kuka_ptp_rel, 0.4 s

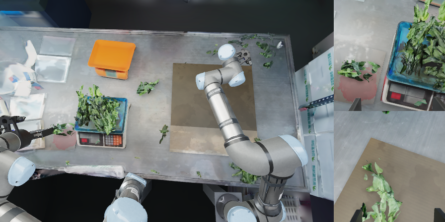R joints -76 -132 -62 -75 63 84, 807 -365 153, 12 -44 -89, -94 -33 3, 87. L joints -27 -78 -98 -81 73 51, 398 622 385, 37 6 -93, 17 -98 0, 87. Camera 298 6 1137, 25 6 -97, 1 -100 -5

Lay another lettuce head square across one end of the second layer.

R: PTP_REL {A1 0.60, A2 -1.27, A3 0.83, A4 0.16, A5 -0.50, A6 1.80}
R: GRIP(87.5)
L: GRIP(87.3)
